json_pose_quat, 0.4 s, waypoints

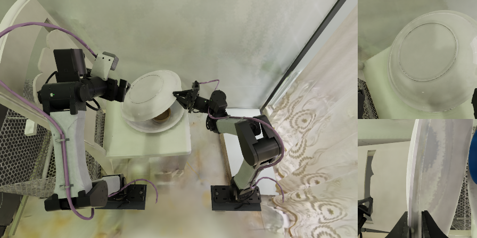R 365 23 586, 35 94 7, 1 6 -100, 8. L 291 224 747, 71 -27 -65, -35 -94 0, 90. Camera -132 20 1257, 49 -2 -87, 1 -100 2
{"right": {"position": [0.365, 0.023, 0.586], "rotation": [0.719, -0.672, 0.124, -0.126], "gripper": 0.008}, "left": {"position": [0.291, 0.224, 0.747], "rotation": [0.075, 0.894, -0.160, 0.412], "gripper": 0.090}}

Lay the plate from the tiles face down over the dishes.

{"right": {"position": [0.355, 0.015, 0.541], "rotation": [0.678, -0.710, 0.141, -0.126], "gripper": 0.005}, "left": {"position": [0.291, 0.224, 0.748]}}
